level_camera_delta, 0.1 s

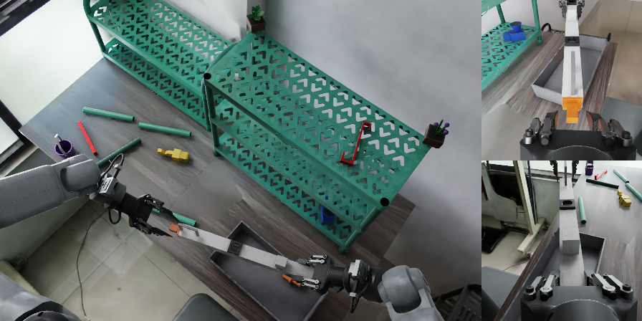R 131 1163 241, -72 64 25, 33 0 94, 34. L -186 1156 353, 73 64 -24, -32 1 -95, 47. Camera 1320, 0 90 43, 100 0 0

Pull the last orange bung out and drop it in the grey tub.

R500500500500500500466 L503500498500501500456
